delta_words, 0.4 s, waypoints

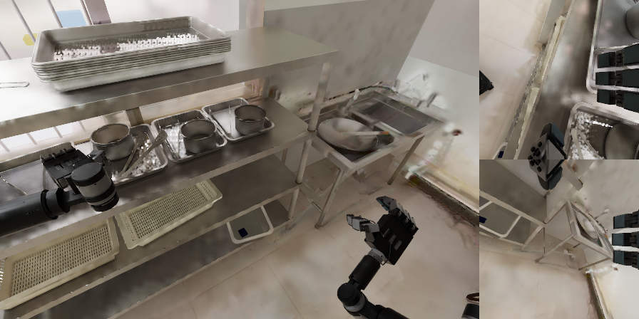R 473 738 486, -21 74 64, -97 -10 -20, 114, tips -112 -40 144, -162 -174 131, -136 -195 131, -109 -214 123. L -511 615 542, 8 100 -3, -100 8 1, 87, tips -111 52 140, -138 149 137, -113 169 137, -88 188 129. Base. Head 0 43. Camera 747, 1 68 73, 100 -1 0

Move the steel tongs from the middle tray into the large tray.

R right 0 tipaway 0t500500500m500500500 L right 0 tipaway 0 close 1t500500500i499501500m500500500r500501500 B507482477
